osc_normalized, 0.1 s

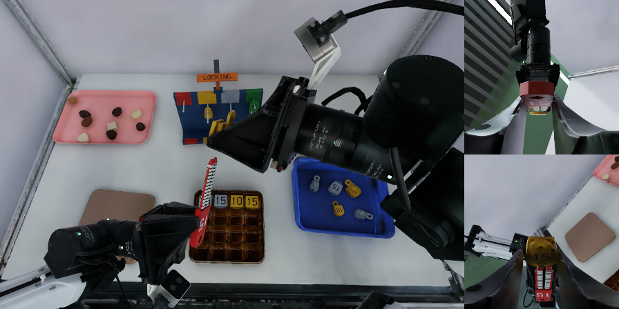R 216 -13 458, 42 90 -9, 63 -36 -68, 31. L 132 27 356, -15 -92 35, 63 -36 -69, 26. Camera 27 -23 737, 49 1 -87, 1 -100 0

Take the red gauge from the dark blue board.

[0.000, -0.003, -0.001, 0.000, 0.000, 0.000, 1.00, 0.000, 0.000, 0.000, 0.000, 0.000, 0.000, 1.00]
